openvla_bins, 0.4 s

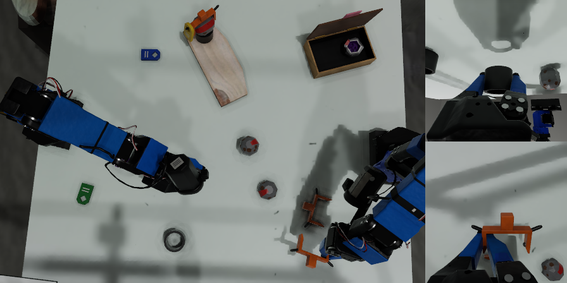R 190 189 623, -23 45 87, -93 -36 -6, 4. L -40 70 665, 62 41 66, 42 -89 16, 38. Camera 722, 0 -16 -99

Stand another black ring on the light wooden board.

128 128 128 128 128 128 0 118 88 139 128 122 96 0
